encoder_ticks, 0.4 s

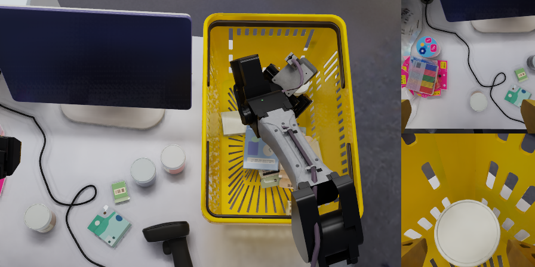R joints 25 138 111 -34 45 54, 555 -183 77, 61 -49 -62, -65 -76 -4, 63. L joints 12 76 97 -83 6 11, 275 350 316, 46 1 -89, 0 -100 -1, 94. Camera 64 -38 1088, 33 4 -94, 12 -99 0
2328,3624,3313,1666,2558,2666,63,2182,2917,3149,1100,2111,2168,94

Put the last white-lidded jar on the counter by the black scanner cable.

2312,3647,3326,1682,2545,2632,62,2182,2917,3149,1100,2111,2168,94
